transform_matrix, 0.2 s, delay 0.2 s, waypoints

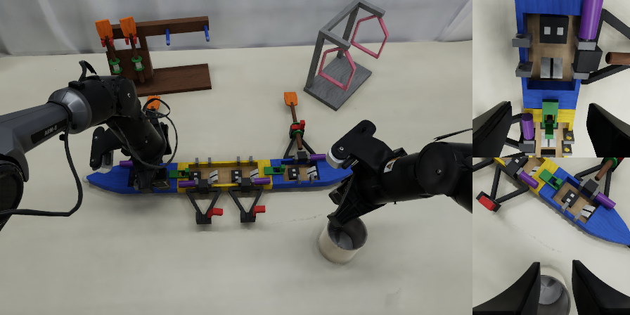R 266 -184 148, 32 29 -90, 67 -74 0, 28. L 359 129 68, 2 -22 -97, 100 2 1, 69. Camera -12 7 713, 52 -2 -85, -2 -100 2
right matrix: 0.670 0.669 0.321 0.266 0.605 -0.743 0.286 -0.184 0.430 0.003 -0.903 0.148; gripper: 0.028
left matrix: -0.018 1.000 0.016 0.359 0.974 0.021 -0.224 0.129 -0.224 0.012 -0.974 0.068; gripper: 0.069

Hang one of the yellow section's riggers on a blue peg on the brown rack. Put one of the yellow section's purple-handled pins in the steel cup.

right matrix: 0.501 0.834 0.230 0.267 0.763 -0.551 0.338 -0.124 0.408 0.006 -0.913 0.138
left matrix: -0.001 0.998 0.055 0.351 0.895 0.026 -0.446 0.123 -0.447 0.049 -0.893 0.100; gripper: 0.029
